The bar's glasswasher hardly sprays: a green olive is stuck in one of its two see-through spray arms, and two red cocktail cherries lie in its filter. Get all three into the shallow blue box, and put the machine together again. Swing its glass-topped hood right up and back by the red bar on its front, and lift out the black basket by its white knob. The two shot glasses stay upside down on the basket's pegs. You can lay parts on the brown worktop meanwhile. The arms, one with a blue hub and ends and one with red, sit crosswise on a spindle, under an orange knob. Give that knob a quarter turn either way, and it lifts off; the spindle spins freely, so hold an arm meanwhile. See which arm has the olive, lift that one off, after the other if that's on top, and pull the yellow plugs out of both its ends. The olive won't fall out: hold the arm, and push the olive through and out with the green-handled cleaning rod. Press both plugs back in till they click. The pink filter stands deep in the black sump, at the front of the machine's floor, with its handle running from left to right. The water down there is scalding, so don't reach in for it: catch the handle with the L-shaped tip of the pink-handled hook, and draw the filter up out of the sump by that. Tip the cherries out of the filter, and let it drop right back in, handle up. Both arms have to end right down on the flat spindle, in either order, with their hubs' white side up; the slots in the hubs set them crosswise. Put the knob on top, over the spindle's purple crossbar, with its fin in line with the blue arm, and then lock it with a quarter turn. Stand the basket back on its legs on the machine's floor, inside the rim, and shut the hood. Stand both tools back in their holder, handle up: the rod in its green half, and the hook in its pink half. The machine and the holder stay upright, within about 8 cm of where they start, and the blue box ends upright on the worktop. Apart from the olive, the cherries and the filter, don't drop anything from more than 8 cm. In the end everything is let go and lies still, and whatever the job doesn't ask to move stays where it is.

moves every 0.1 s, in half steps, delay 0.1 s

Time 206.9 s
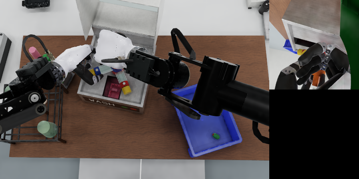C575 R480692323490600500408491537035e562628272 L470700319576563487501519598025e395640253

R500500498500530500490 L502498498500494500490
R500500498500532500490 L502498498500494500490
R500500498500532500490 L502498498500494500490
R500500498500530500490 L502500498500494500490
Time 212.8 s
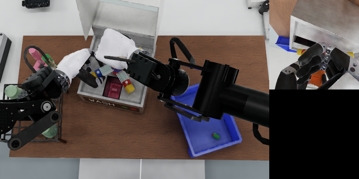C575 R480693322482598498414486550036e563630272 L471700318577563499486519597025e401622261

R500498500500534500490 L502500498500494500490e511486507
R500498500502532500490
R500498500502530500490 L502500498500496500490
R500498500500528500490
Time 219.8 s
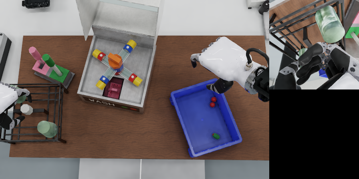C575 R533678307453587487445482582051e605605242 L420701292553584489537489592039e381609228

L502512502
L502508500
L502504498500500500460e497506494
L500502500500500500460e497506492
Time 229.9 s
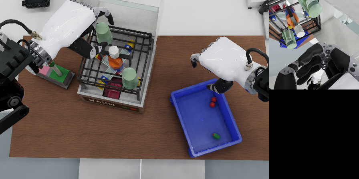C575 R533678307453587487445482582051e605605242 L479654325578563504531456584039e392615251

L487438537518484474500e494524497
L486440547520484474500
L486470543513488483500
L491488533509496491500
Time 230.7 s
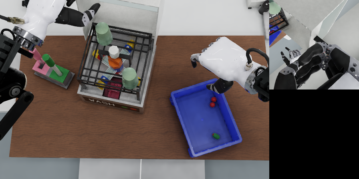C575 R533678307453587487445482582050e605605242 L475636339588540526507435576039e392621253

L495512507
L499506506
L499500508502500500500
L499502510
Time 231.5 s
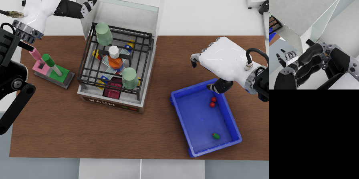C575 R533678307453587487445482582050e605605242 L474637343589537528505433574039e393627254

hold
hold
hold
L511504507
L519506514
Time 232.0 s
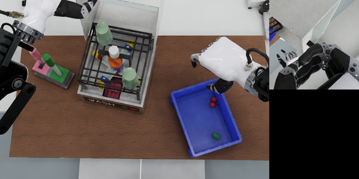C575 R533678307453587487445482582050e605605242 L474637344589537528505433574039e394627254

L519506512
L517504509
L515504509
L513502509e511518507
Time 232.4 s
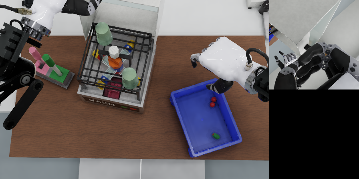C575 R533678307453587487445482582050e605605242 L478639346589537528505433574039e397629257

L511502507e508518505
L508514505
L506508503
L504506504
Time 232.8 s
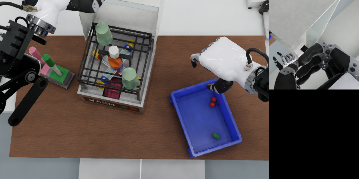C575 R533678307453587487445482582050e605605242 L480639347589537528505433574039e398631258

L507504505
L508504505
L506502503498500500460
L502502502498500500460
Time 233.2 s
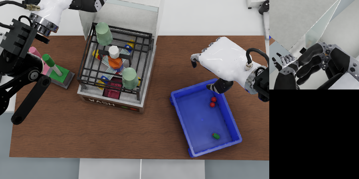C575 R533678307453587487445482582050e605605242 L481639348589537528505433574027e399632259

L500498500500500500488
L500498502500500500489
L500498502500500500489
L500498502500500500489
hold
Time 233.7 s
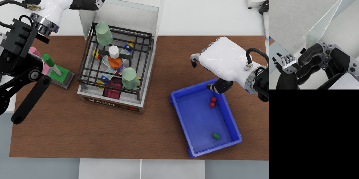C575 R533678307453587487445482582050e605605242 L481640348589537527505433574014e399632259

hold
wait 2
L494498474
L489500447
L484504431502500500514
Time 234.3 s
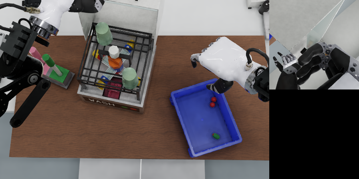C575 R533678307453587487445482582050e605605242 L480640345589537528505434575014e398631258

L484508429
L490506451500502500496e473514466
L486520453498502502492e475520464
L481536441
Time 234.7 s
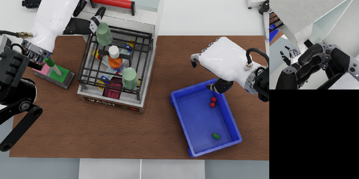C575 R533678307453587487445482582050e605605242 L478639333589536528505431573016e391631251

L484534453494498503500
L484524455
L483532445e478522456
L484528459e482528459
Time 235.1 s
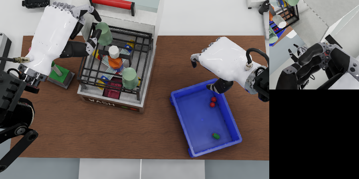C575 R533678307453587487445482582050e605605242 L476644323589536528505432573014e387633244

L484546457492498501500
L485546447
L489534463
L487536467e492530461
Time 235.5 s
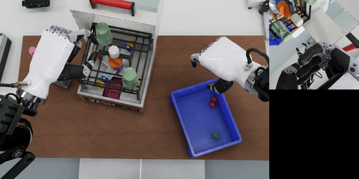C575 R533678307453587487445482582050e605605242 L474651313589537527505433574014e384637236

L486544455e492540451
L489572447492500499500
L490560455
L490558459
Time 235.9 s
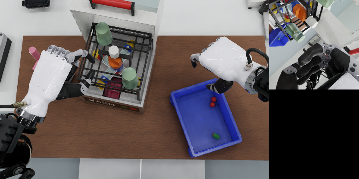C575 R533678307453587487445482582050e605605242 L471659305589537528505432573014e383642229

L491558465e504540453
L493558470e508548449
L493570466492498499500
L494558474
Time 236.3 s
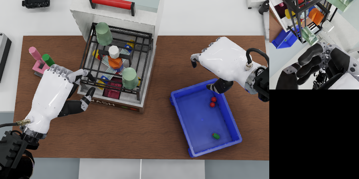C575 R533678307453587487445482582050e605605242 L470670299589537528505432573014e383649221

L496552478
L496550482e519540460
L497550484
L499554484
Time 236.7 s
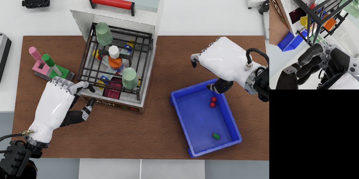C575 R533678307453587487445482582050e605605242 L469679295589537528505433574014e386655215

L499548488e525536468
L499546490
L501550490
L500546496
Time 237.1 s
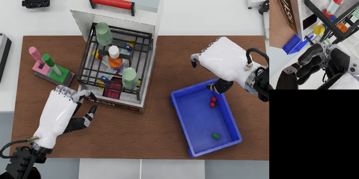C575 R533678307453587487445482582050e605605242 L468689293589537528505433574014e390662209

L500546496
L502544498e534534477
L502540500
L504526498
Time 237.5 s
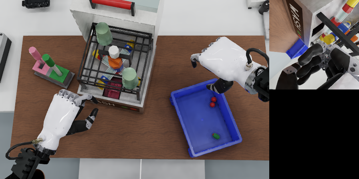C575 R533678307453587487445482582050e605605242 L468698292589537528505433574014e396668206

L502518502
L502520502e532524479
L502520502e538528475
L508522495
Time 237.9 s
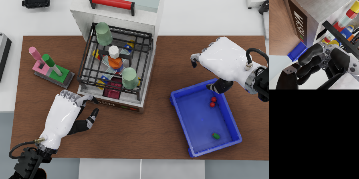C575 R533678307453587487445482582050e605605242 L468702293588537528505433574014e400671204

L504516500
L502510502
L502508504e531518483
L502506502e536520477
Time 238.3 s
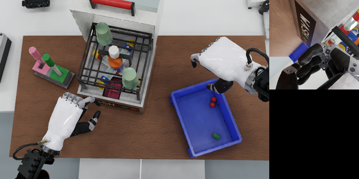C575 R533678307453587487445482582050e605605242 L468705293588538528505433574014e403674202

L506512495
L502512498
L500506500
Le514506495
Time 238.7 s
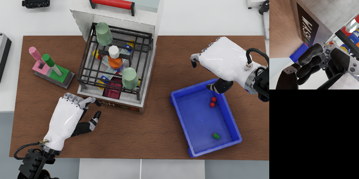C575 R533678307453587487445482582050e605605242 L468707293589537527505434575014e408676200

L502498502e514506495
L506500497
hold
hold
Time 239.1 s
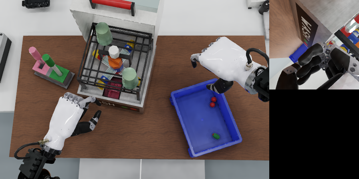C575 R533678307453587487445482582050e605605242 L468707293589537528505433574014e409676199

hold
L498454502502502502505
L496408504502504502505
L495388507502504504507
L497392506502504504507e465472493
L499390512502504504511e468476507
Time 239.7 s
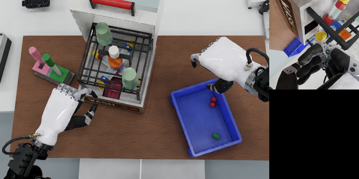C575 R533678307453587487445482582050e605605242 L468689295589538527506433574016e403672198

L502392518502504502509
L505392530504504502512
L506394540502502502510
L509398553502502502511
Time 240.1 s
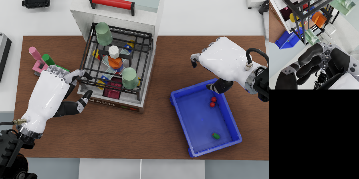C575 R533678307453587487445482582050e605605242 L468668300589538526507433574028e398669203

L511402561504502502509
L512408573506500499506
L513414581
L511430579504498498500
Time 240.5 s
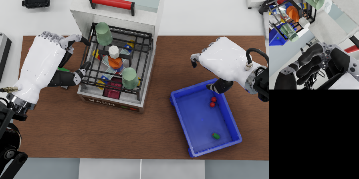C575 R533678307453587487445482582050e605605242 L469651313589539525508434575035e397668220

L510444569
L511458557
L515470551500500498500
L518480545
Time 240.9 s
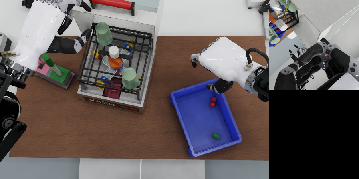C575 R533678307453587487445482582050e605605242 L471642327589538527506433574035e400666235

L517484537
L512488521
L513496513
L515500513
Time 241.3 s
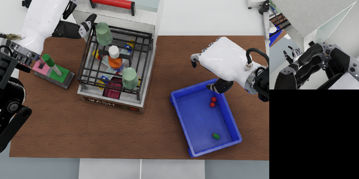C575 R533678307453587487445482582050e605605242 L473640333589538527506434574035e404665242

L515500513
L513500511
L511500509
L508498505
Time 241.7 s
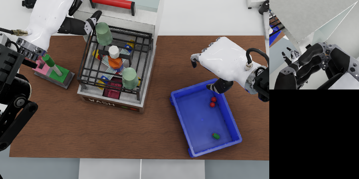C575 R533678307453587487445482582050e605605242 L476641336589538527506434575035e406665244

L508498505
L509500507
L509500507
L508498503
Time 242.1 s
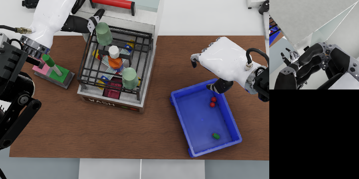C575 R533678307453587487445482582050e605605242 L477641337589538527506434575035e407665245

L506498501502498500462
L502498502502498500462
L502498498500500498490e494494503
L502498498500502498490e492492501
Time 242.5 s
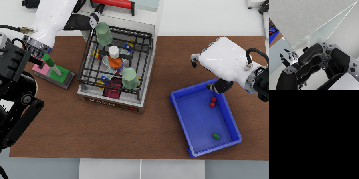C575 R533678307453587487445482582050e605605242 L478641337589537528505433574014e407665245

L502498498500502500490
hold
hold
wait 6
L496504474
